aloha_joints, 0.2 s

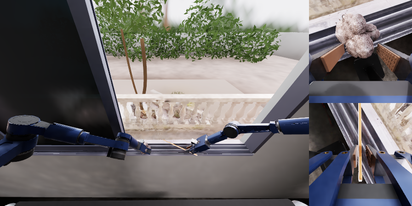R joints -33 34 -93 98 22 -27, 444 -242 47, 24 44 -86, 89 -46 1, 17. L joints 23 71 -93 -45 56 -80, 434 74 46, 32 -21 -92, -37 -93 8, 69. Torso joints 387. Base. Camera 17 -1 757, 82 0 -57, -1 -100 0
[0.407, 1.245, -1.622, -0.778, 0.976, -1.400, 0.92, -0.575, 0.590, -1.630, 1.702, 0.377, -0.469, 0.23, 0.387, 0.000, 0.000, 0.000]

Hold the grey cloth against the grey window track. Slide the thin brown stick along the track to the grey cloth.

[0.407, 1.245, -1.621, -0.789, 0.975, -1.396, 0.77, -0.574, 0.590, -1.630, 1.701, 0.377, -0.470, 0.09, 0.387, 0.000, 0.000, 0.000]
